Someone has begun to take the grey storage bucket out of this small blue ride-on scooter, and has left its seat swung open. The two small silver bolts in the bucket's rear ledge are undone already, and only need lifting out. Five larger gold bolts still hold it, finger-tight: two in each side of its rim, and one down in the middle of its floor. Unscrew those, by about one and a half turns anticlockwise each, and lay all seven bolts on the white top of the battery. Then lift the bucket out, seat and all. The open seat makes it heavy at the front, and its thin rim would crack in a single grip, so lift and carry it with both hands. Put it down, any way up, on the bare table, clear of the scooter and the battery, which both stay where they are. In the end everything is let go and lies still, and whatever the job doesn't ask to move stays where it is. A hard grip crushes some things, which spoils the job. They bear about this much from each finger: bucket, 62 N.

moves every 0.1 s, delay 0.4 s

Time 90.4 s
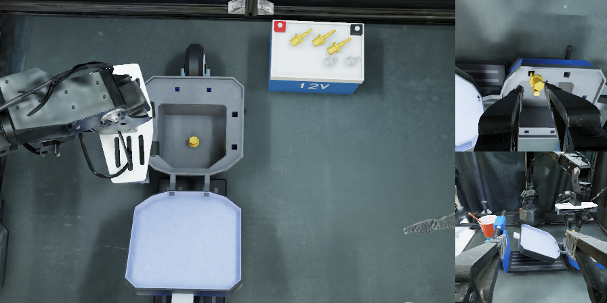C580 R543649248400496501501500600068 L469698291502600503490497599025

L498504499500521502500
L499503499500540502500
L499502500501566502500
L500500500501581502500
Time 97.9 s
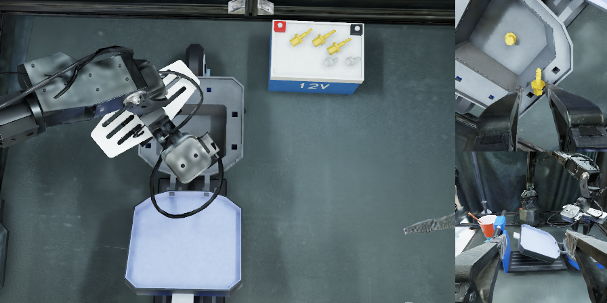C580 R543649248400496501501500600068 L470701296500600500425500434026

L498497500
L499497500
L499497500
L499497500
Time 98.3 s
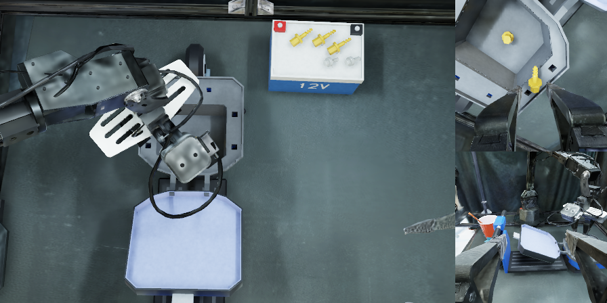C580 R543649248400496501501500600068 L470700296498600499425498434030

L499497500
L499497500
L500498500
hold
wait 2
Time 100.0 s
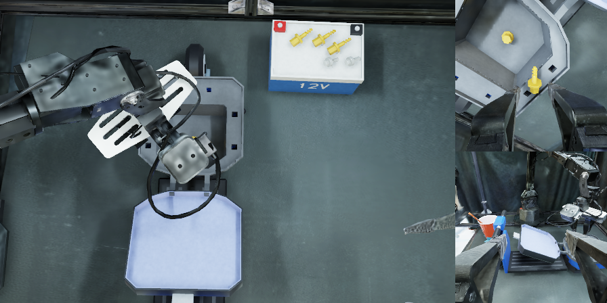C580 R543649248400496501501500600068 L470701296500600500425500433032

L498509498
L498509498
L498506498
L499503499
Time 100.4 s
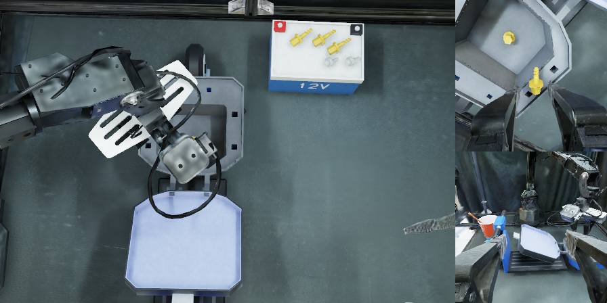C580 R543649248400496501501500600068 L470701296500600500425500433032

hold
hold
hold
hold
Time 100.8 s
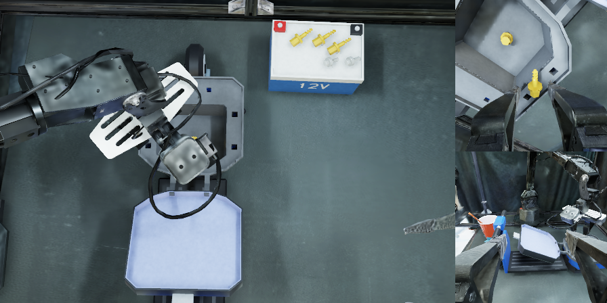C580 R543649248400496501501500600068 L470703296499600499425499433032

hold
L500500500500500500467
L500500500500500500467
L500500500500500500481
L500500500500500500484
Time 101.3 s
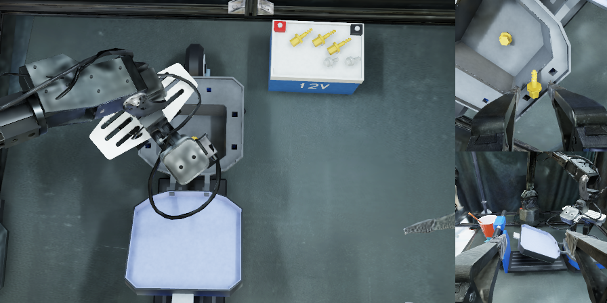C580 R543649248400496501501500600068 L469703296499600499425498433032

L500500500500500500484
L500500500500500500484
L500496499
L500492500
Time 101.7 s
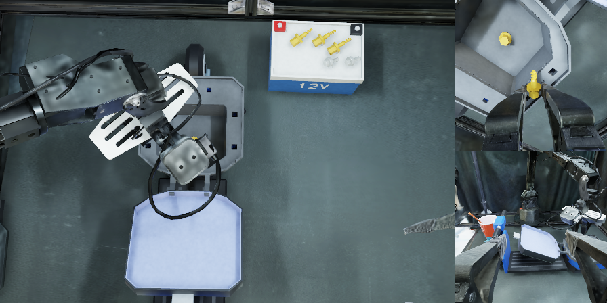C580 R543649248400496501501500600068 L469703296499600499425498433016

L501486500
L503480501
L504482502
L504486502
L505489502502500497490
L505489502502500497490
L505489502502500497490
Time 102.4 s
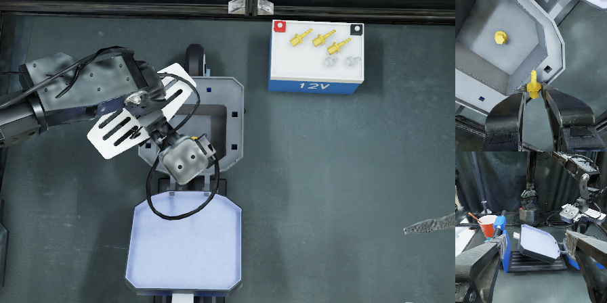C580 R543649248400496501501500600068 L468701295496600498426495433016

L504490502501500497490
L503492502
L503495501
L501497500
hold
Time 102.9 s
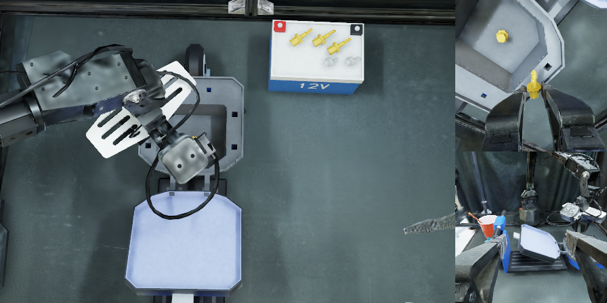C580 R543649248400496501501500600068 L469700296497600498426496433016

hold
hold
hold
L501492501
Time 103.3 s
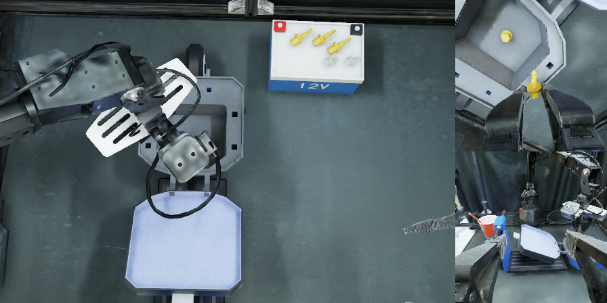C580 R543649248400496501501500600068 L469698296498600499426498433016

L503484502501498500490
L523483515502483495490
L541485527504468490490
L557496536503457486490
L564502541502452483490
L568506544499450481490
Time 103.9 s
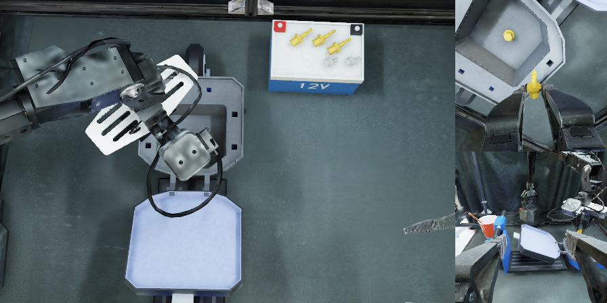C580 R543649248400496501501500600068 L471695297500600499428499431016

L568507546497450480490
L567509547495452479490
L567509546494453477490
L551516536495465482490
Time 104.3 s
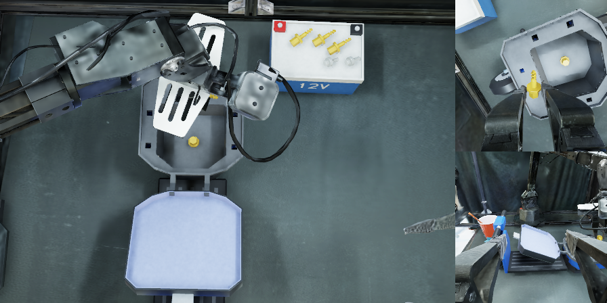C580 R543649248400496501501500600068 L491692307516599507475511404016

L535525525497477487490
L517525514499489494490
L507521509500495497490
L502512506
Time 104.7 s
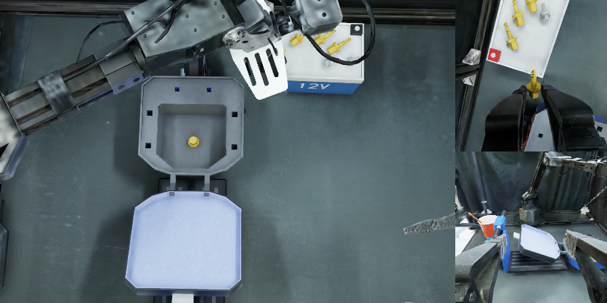C580 R543649248400496501501500600068 L515695321532593515536503407016

L499508504
L497507503
L497507503
L497506503
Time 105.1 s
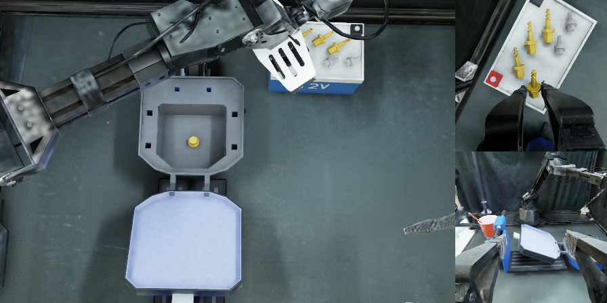C580 R543649248400496501501500600068 L523701325538591518549497413016

L497506503
L496506502
L497505502
hold
hold
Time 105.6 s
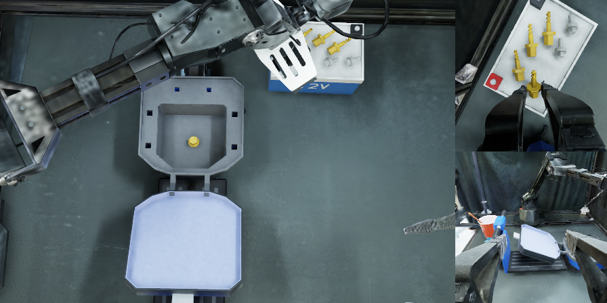C580 R543649248400496501501500600068 L523702325538591518549497413016

hold
hold
L500500499500500500514
L501500499500500500510
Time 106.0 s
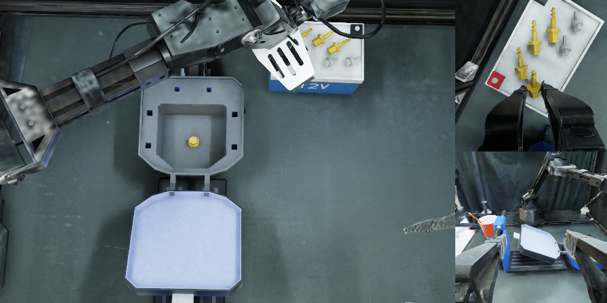C580 R543649248400496501501500600068 L522703326537591519550497413016

L501499500500500500508
hold
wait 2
L501489500
L501482499
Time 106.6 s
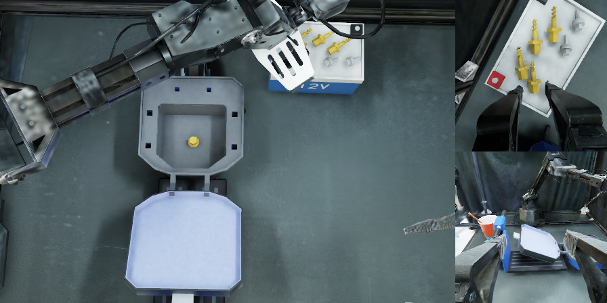C580 R543649248400496501501500600068 L522704326537591519550497413026

L495473494506516505500
L488467488511532511500
L482469481515547515500
L479475475516555516500
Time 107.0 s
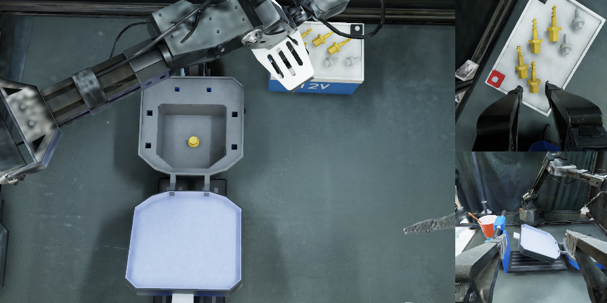C580 R543649248400496501501500600068 L522703326536591518550497413026

L477484471515559517500
L476490470513560518500
L475491470512560517500
L474492470511561516500
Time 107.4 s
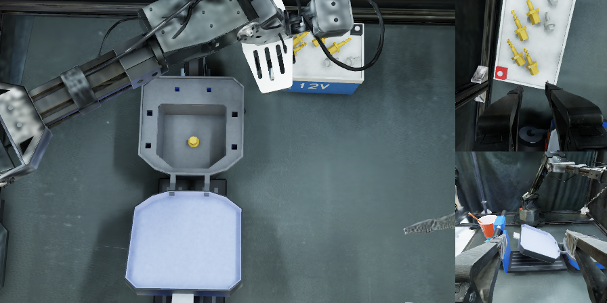C580 R543649248400496501501500600068 L516697323530594516509514401026

L473493470509561516500
L473494469507561516500
L473495469505562514500
L473495470504562514500
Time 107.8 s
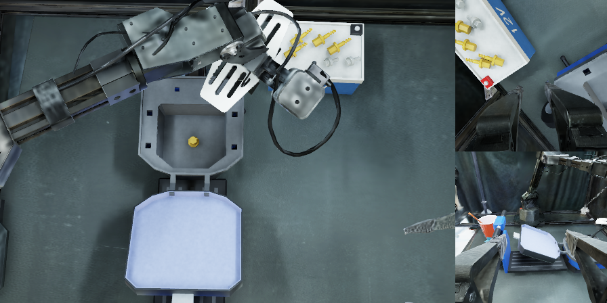C580 R543649248400496501501500600068 L507695315520597512435522428026

L472496470502562513500
L472497469501563512500
L473502469499562511500
L473508469498561510500
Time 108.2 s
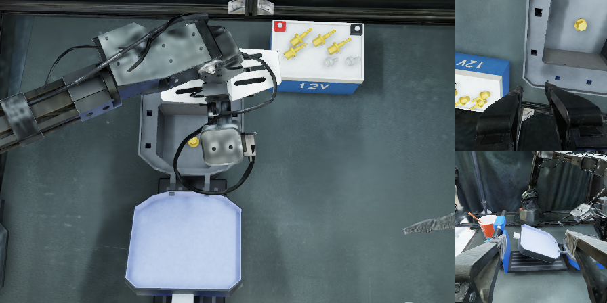C580 R543649248400496501501500600068 L497694307511599508401511498026

L481521478498540507500
L490531486498519504500
L495538491499506502500
L496542493499503502500
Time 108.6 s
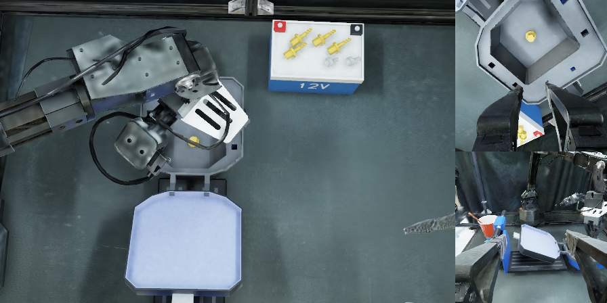C580 R543649248400496501501500600068 L488693300503600504429499570026

L497541493498502503500
L497537493498502503500
L497530493498502503500
L496526493498502502500
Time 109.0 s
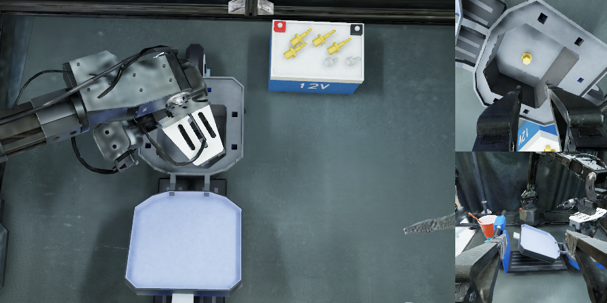C580 R543649248400496501501500600068 L485701297501600504448498585026

L496518493498502502500
L496512493499502502500
L496509493499502503500
L496508493498501503500
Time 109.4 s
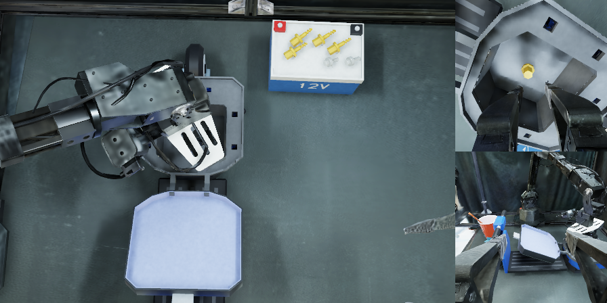C580 R543649248400496501501500600068 L485711297501600503448498585026

L496507493498501503500
L496507493498501502500
L497505495
L498504497
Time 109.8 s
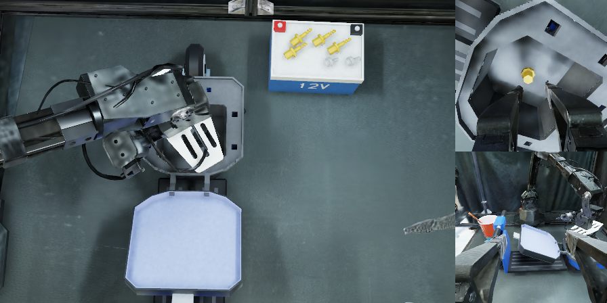C580 R543649248400496501501500600068 L485713297501600504448498586026

L498502498
hold
hold
hold
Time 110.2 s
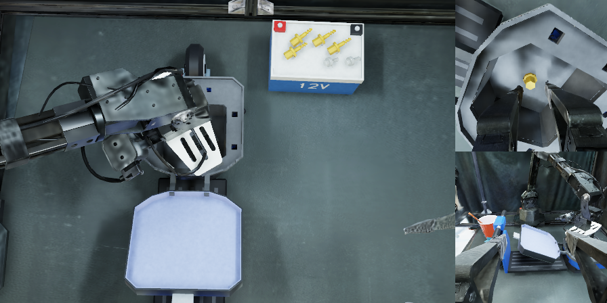C580 R543649248400496501501500600068 L484714296500600502449498586026

hold
L501500498
L501501496
L501500497
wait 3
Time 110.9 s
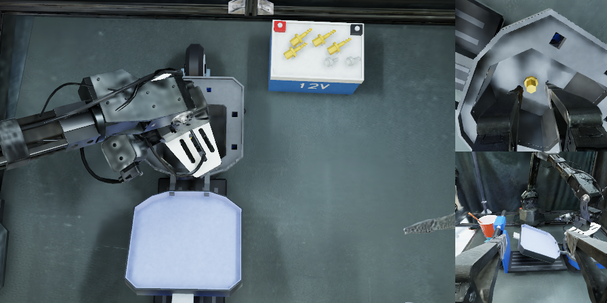C580 R543649248400496501501500600068 L484715295499600502450498586026

hold
L500499501500499500474
L500499501500500500474
L500500500500500500487
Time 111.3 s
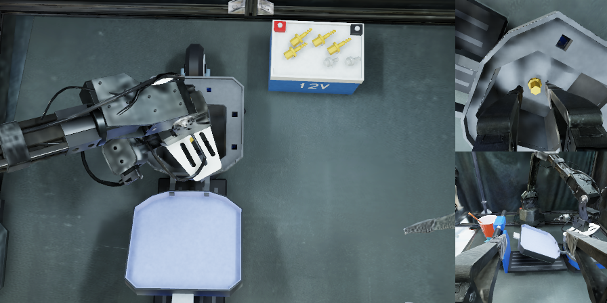C580 R543649248400496501501500600068 L484715294499600502450498587026

L500500500500500500490
L501499500500500500490
L500500500500500500490
L500499500500481500490
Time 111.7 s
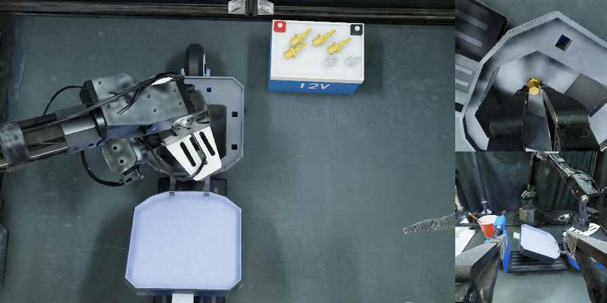C580 R543649248400496501501500600068 L484715294499600502450498586011

L500499500499462499490
L500499500499440499490
L500499500499426499490
L501498501499419499490
L501499501498417499490
L501499501498417498490
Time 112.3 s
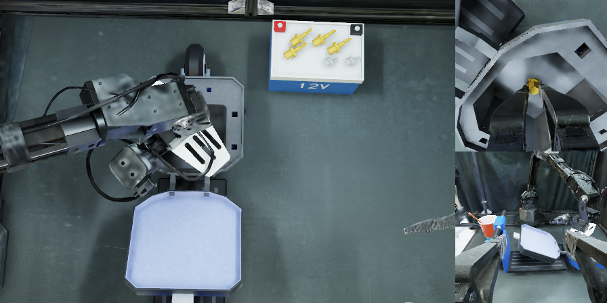C580 R543649248400496501501500600068 L484715294499600502424498565011

L501499500498417498490
L501499500498417498490
L502499500498417499490
L501499501498416499490
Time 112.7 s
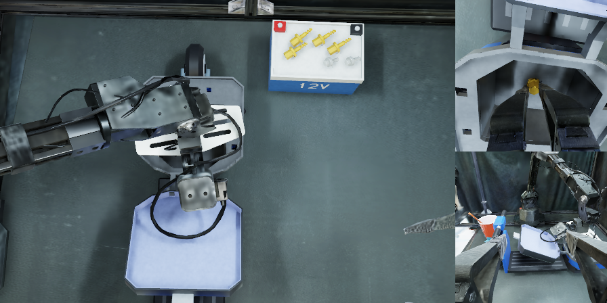C580 R543649248400496501501500600068 L484715293498600500406498467011

L502498501498417498490
L501499501498417498490
L501499501498417498490
L501499501498416498490
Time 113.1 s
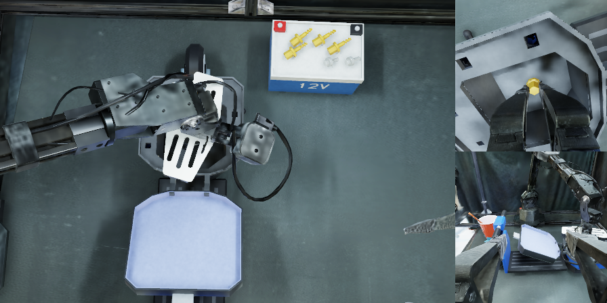C580 R543649248400496501501500600068 L484715293500600499486499401011

L501499501498416498490
L501499501498417498490
L501499500499417498490
L501498500499417498490
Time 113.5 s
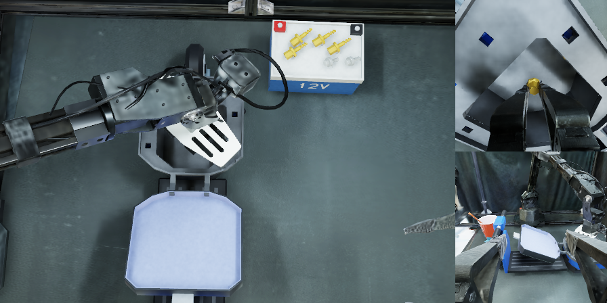C580 R543649248400496501501500600068 L485715293501600500581499442011

L500498501499417498490
L500499501499417498490
L500499500499417498490
L501498500500430498490
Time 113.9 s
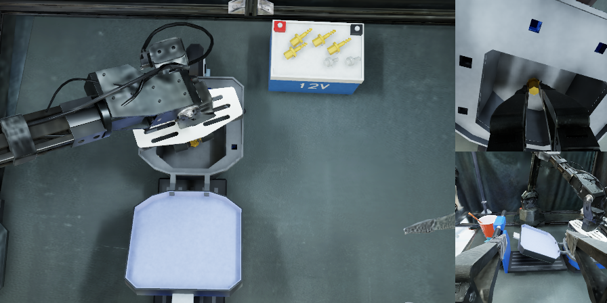C580 R543649248400496501501500600068 L485714294501600501589499546011

L501498501500443498490
L500499501500468499516
L500499500500488499516
L501499500501498499513
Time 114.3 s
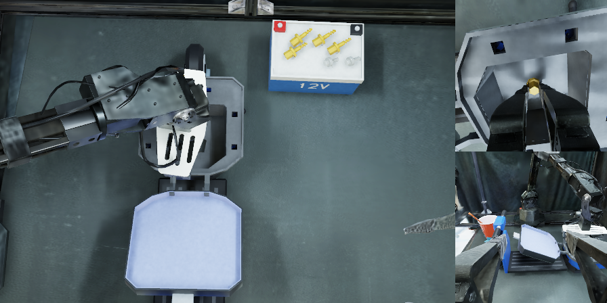C580 R543649248400496501501500600068 L484714295499600501502499600011

hold
L500498501
L499498501
hold
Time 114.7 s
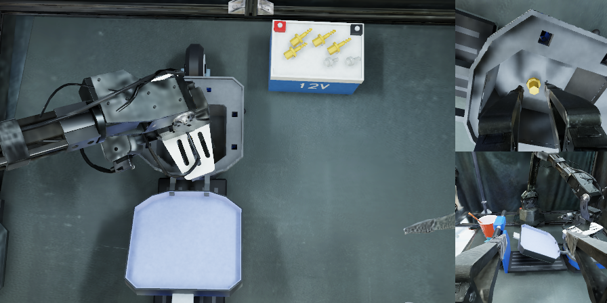C580 R543649248400496501501500600068 L484714294499600502464498593025

L500498500501521501500
L500498500501541501500
L501498501501566501500
L502498501502582501500
L502498503502589501500
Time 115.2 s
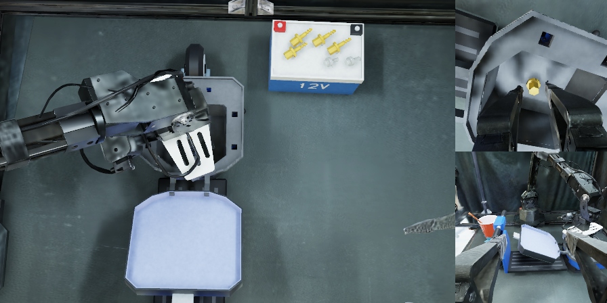C580 R543649248400496501501500600068 L484714295499600502467498594026

L502499505502590501500
L502499506502590501500
L502501506502589501500
L503501506502589502500
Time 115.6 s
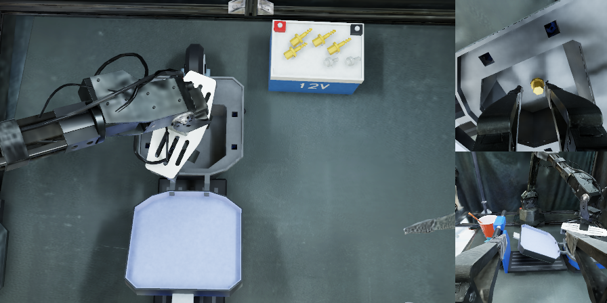C580 R543649248400496501501500600068 L484714293500600502551499586026

L503501506502589502500
L504501506502590501500
L504501504502591501500
L505501503502591501500
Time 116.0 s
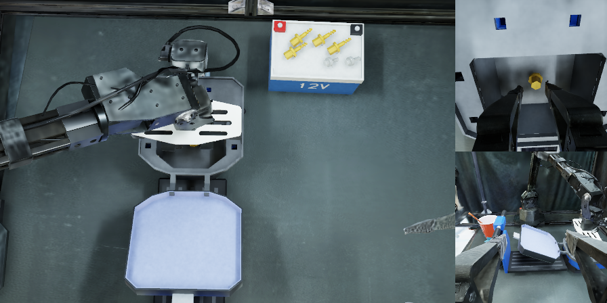C580 R543649248400496501501500600068 L484714293501600500599499486026

L506500502502591501500
L506500502502577500500
L504501501501564500500
L502501501501536500500
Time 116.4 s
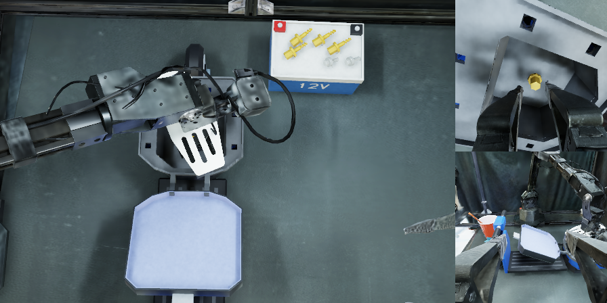C580 R543649248400496501501500600068 L483714293499600498525498403026

L502500501500514500500
L502499501
L502499501
L503499501
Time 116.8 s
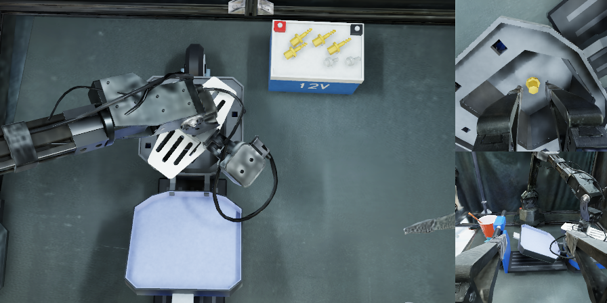C580 R543649248400496501501500600068 L484714293498600499438498422026

L503499501
L503499501
L503499501
L503498501
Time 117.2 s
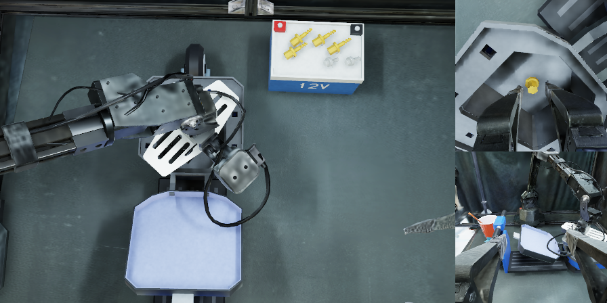C580 R543649248400496501501500600068 L483714293497600499432497426026

L502499501
hold
hold
hold
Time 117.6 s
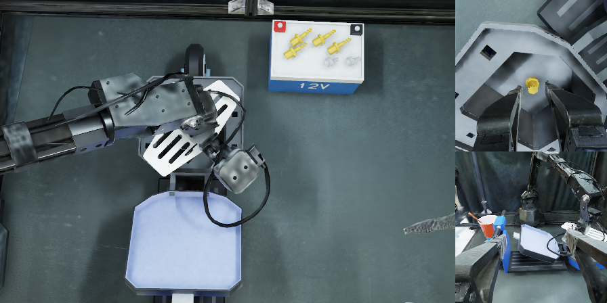C580 R543649248400496501501500600068 L484714293498600499432497427026

L500500500500500500474
L500501500500500500474
L500501500500500500487
L500500500500500500490
L500500500500500500490
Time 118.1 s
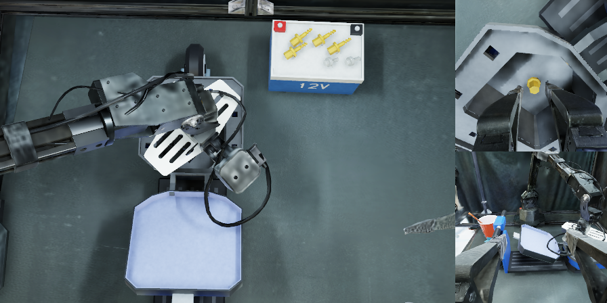C580 R543649248400496501501500600068 L484714293498600499432498427019

L500500500500500500490
L500501500500483500490
L500500500500466499490
L500500501499446499490
L500500500499434499490
L500501500498427499490
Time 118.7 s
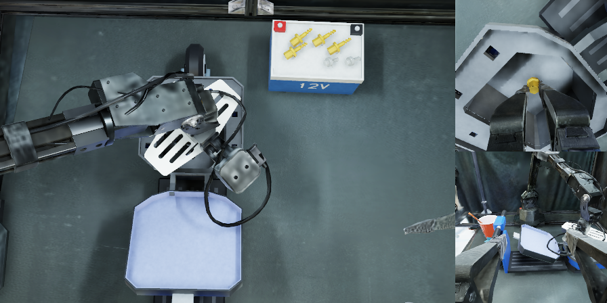C580 R543649248400496501501500600068 L484714293498600499434498425011

L500501500498426499490
L501500500498425498490
L501500500499425499490
L500500500499426499490
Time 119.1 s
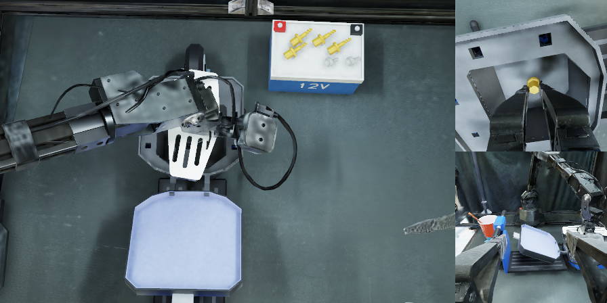C580 R543649248400496501501500600068 L484713293500600499498499400011

L501500500499426498490
L500500501499426498490
L500500500499426498490
L500500500499426498490
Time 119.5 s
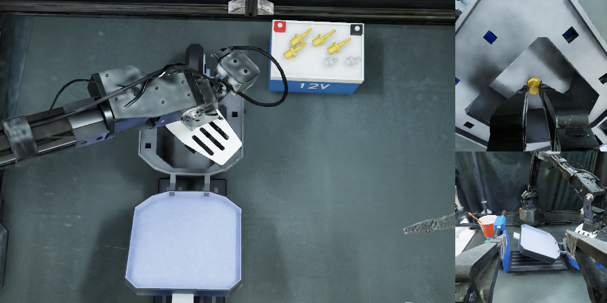C580 R543649248400496501501500600068 L485713294501600499581499442011

L500500500499425498490
L500500500499425498490
L500500500499426498490
L500500500500437498490
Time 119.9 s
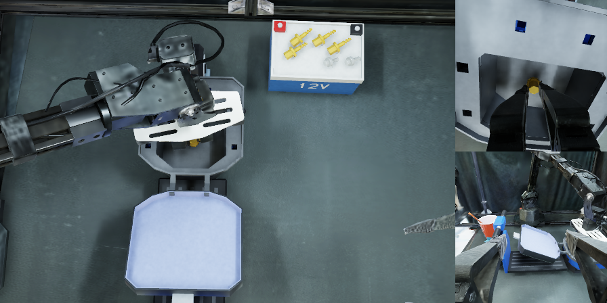C580 R543649248400496501501500600068 L485713294501600501594499533011

L500500500500448498490
L500498500501471499490
L501496500501489499490
L500492500
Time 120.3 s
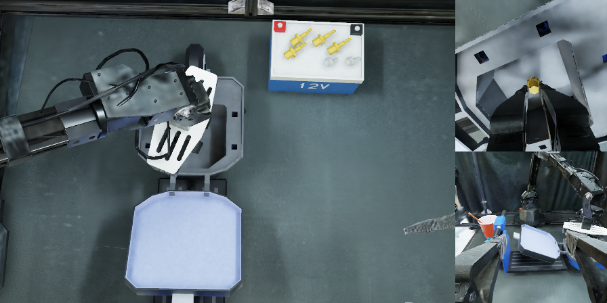C580 R543649248400496501501500600068 L484713295499600501528499596011

L500488500
L500488500
L501491499
L501494499
